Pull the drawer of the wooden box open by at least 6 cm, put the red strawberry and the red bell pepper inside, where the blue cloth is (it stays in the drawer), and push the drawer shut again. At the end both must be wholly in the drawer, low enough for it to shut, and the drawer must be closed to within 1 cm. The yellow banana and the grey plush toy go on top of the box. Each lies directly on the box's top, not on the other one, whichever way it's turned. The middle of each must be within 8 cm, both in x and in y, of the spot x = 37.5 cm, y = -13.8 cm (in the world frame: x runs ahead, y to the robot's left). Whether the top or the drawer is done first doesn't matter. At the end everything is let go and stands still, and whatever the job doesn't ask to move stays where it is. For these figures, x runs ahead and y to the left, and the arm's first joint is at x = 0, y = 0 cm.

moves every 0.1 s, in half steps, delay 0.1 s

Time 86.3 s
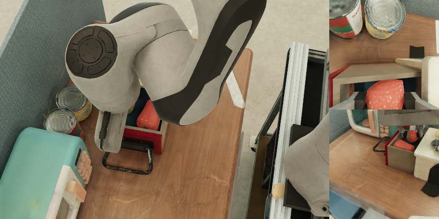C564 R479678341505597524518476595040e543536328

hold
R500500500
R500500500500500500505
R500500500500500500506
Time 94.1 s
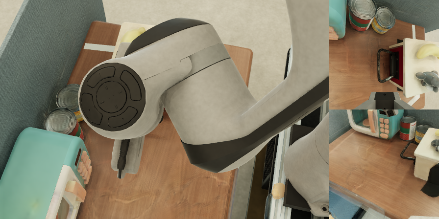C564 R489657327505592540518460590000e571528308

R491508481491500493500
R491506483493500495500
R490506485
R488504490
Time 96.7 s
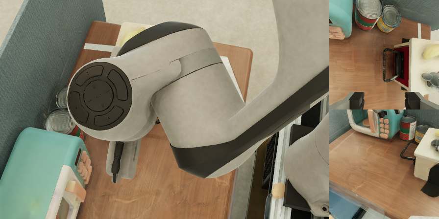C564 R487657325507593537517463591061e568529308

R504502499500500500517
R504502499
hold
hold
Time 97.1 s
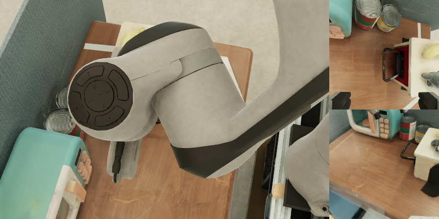C564 R488658325508593537517463591076e569528308

hold
hold
hold
hold
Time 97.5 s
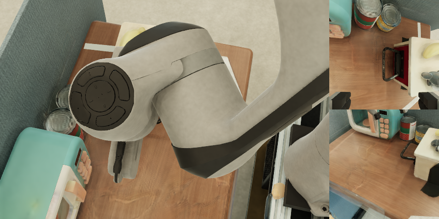C564 R488658325508593537517463591076e569528308

hold
hold
hold
hold
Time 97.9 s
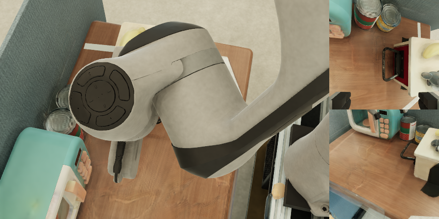C564 R488657325507593537517463591076e569528308

hold
hold
hold
hold
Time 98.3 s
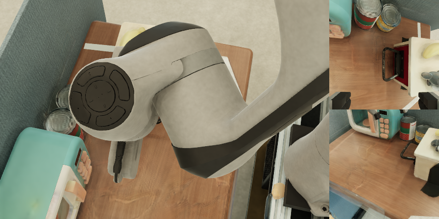C564 R488657325507593537517463591076e569528308

done
